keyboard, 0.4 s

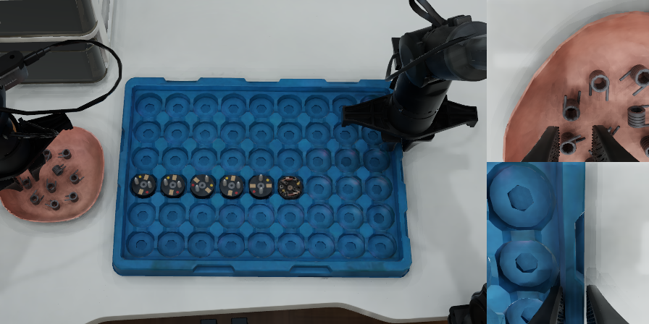R 203 940 448, 0 100 1, 100 0 -1, 12. L -279 927 390, 0 100 0, 82 0 57, 18. Camera 970, 0 91 40, 100 0 0

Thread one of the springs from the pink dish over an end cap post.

R> x12 L> a1 f9 w2 x1
